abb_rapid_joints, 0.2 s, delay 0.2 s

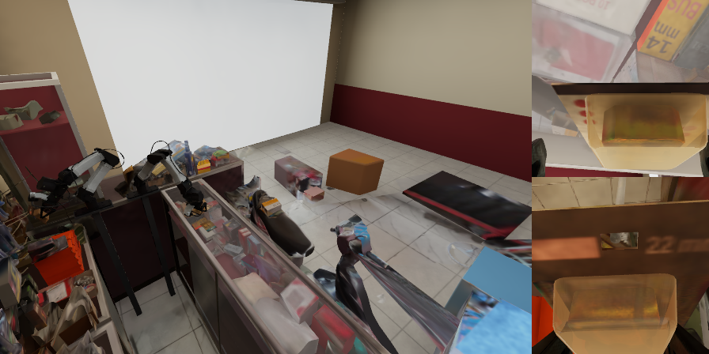R joints -71 36 21 -31 15 18, 32 -372 265, -3 -71 -70, -100 7 -3, 58. L joints 32 132 73 -25 -28 101, 295 428 83, -17 44 -88, -92 -38 -1, 97. Camera 1678 -72 1142, -68 53 -50, 62 79 0
T_ROB_R: MoveAbsJ [-70.7,36.0,20.7,-31.4,15.1,17.9], vmax, fine, tool0;
T_ROB_R: g_MoveTo 57.9;
T_ROB_L: MoveAbsJ [32.4,132.1,73.2,-24.8,-27.6,101.2], vmax, fine, tool0;
T_ROB_L: g_MoveTo 97.0;

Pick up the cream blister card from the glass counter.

T_ROB_R: g_MoveTo 17.6;
T_ROB_L: MoveAbsJ [32.5,133.1,71.9,-24.3,-27.5,101.1], vmax, fine, tool0;
T_ROB_L: g_MoveTo 98.1;
